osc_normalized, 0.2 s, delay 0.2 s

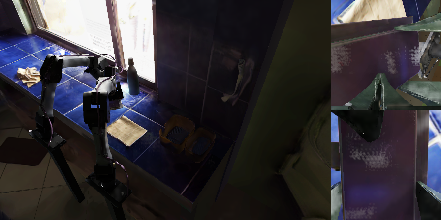R 346 63 140, 35 51 -78, 82 -57 0, 74. L 377 115 148, 5 -87 -50, -34 -48 81, 0. Camera -285 -787 1006, 59 43 -68, 59 -80 0

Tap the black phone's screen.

[0.000, 0.000, 0.000, 0.000, 0.000, 0.000, 0.24, 0.002, 0.000, -0.002, 0.000, 0.000, 0.000, 1.00]
